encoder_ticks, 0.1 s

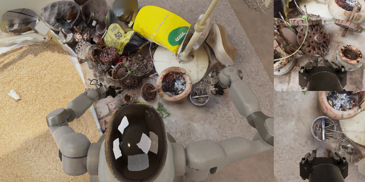R joints -8 23 -43 81 -16 -11 -69, 432 -489 223, 1 -10 -99, 100 9 0, 34. L joints 31 -57 42 -47 -35 -7 25, 492 137 16, 40 -60 -70, -83 -56 0, 20. Camera -4 -2 1552, 31 2 -95, 5 -100 0
1958,2306,1558,2964,1869,1928,1264,34,2396,1397,2522,1515,1644,1963,2331,20

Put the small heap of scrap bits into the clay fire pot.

1958,2306,1558,2964,1869,1928,1264,35,2396,1397,2522,1515,1644,1963,2331,15
